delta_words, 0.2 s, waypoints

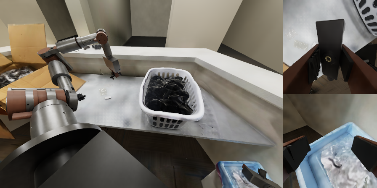R 708 775 135, 43 66 62, 82 1 -58, 72. L -204 389 675, 9 99 9, 67 1 -74, 27. Base. Head 36 41. Camera 707, 0 66 75, 100 0 0

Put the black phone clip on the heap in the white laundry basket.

R right 0 tipaway 0 L right 50 up 26 away 9 tipaway 1 ccw 2 tipright 1 close 27 B500500500 E500500
